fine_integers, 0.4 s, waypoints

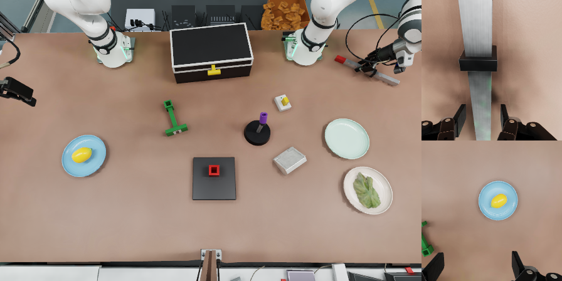R 547 -496 470, -5 -6 -100, -1 -100 6, 89. L 87 800 20, -22 -34 -91, 84 -54 0, 50. Camera 820 19 943, -33 -1 -94, 0 100 -1
54729,-49644,46992,30779,-177,-801,8880,8682,79988,2047,25339,13883,-5364,4995

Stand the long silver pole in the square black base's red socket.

54729,-49643,46993,30779,-177,-801,8880,8702,79946,2085,25333,13885,-5340,1007
